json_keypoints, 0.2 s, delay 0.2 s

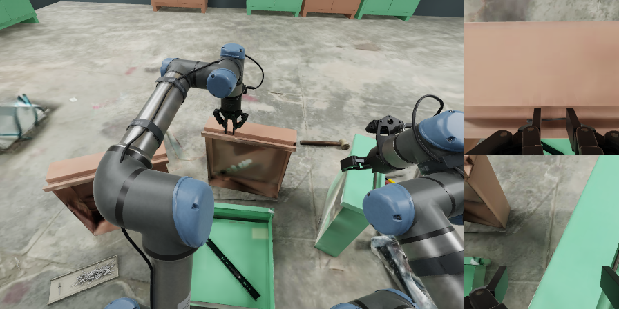R 371 -369 432, 48 -2 -88, -1 -100 2, 87. L 611 31 375, -1 0 -100, -21 -98 0, 26. Camera -77 26 927, 71 -1 -71, 2 -100 3
{"right": {"points": [313.9, -365.7, 537.9, 371.5, -315.0, 431.2, 370.3, -422.3, 433.6]}, "left": {"points": [611.4, 30.4, 494.8, 606.0, 8.1, 374.7, 615.5, 53.4, 374.8]}}

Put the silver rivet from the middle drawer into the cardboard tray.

{"right": {"points": [313.9, -365.6, 537.9, 371.5, -314.9, 431.2, 370.3, -422.3, 433.6]}, "left": {"points": [611.7, 31.5, 527.4, 609.2, 22.0, 407.4, 613.2, 41.6, 407.4]}}
